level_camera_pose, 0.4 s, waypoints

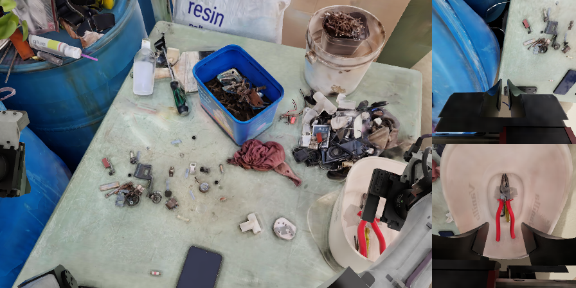R 344 676 202, 10 93 36, 94 2 -33, 78. L -389 634 259, 5 91 41, 99 0 -11, 13. Camera 815, 0 87 49, 100 0 0
R586669300510593536594502467078 L403659315505591541599500489013

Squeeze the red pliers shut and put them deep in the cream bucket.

R585646299514591539594500465079 L403659315504591542599500490013
